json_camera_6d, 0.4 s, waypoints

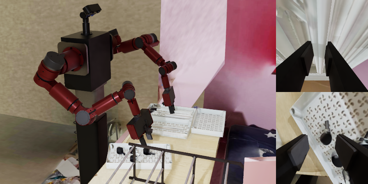R 44 247 1571, 31 87 38, -52 49 -70, 46. L 224 122 2010, 25 93 27, 27 -33 90, 19. Camera 851, 0 -94 -34
{"right": {"position": [0.044, 0.247, 1.571], "rotation": [0.794, -0.018, -0.608, -0.522, 0.493, -0.696], "gripper": 0.046}, "left": {"position": [0.224, 0.122, 2.010], "rotation": [-0.932, 0.151, 0.331, 0.267, -0.334, 0.904], "gripper": 0.019}}

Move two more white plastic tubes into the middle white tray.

{"right": {"position": [0.044, 0.248, 1.570], "rotation": [0.793, -0.018, -0.608, -0.522, 0.494, -0.695], "gripper": 0.046}, "left": {"position": [0.225, 0.102, 2.002], "rotation": [-0.933, 0.156, 0.325, 0.259, -0.334, 0.906], "gripper": 0.013}}
